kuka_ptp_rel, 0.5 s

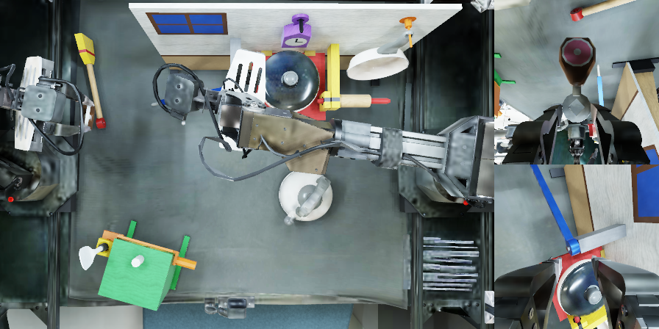R joints -8 20 -22 -23 84 4, 146 -2 235, 42 8 -91, 90 -20 40, 33. L joints 62 -43 52 -36 69 79, 104 284 194, -7 -59 -80, 99 -14 2, 38. Camera 1 2 868, 2 -2 -100, 1 -100 2

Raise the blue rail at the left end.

R: PTP_REL {A1 -2.98, A2 10.89, A3 -17.20, A4 8.25, A5 9.30, A6 -14.86}
R: GRIP(31.9)
L: PTP_REL {A1 16.18, A2 2.16, A3 1.62, A4 -10.85, A5 4.58, A6 14.32}
L: GRIP(21.7)
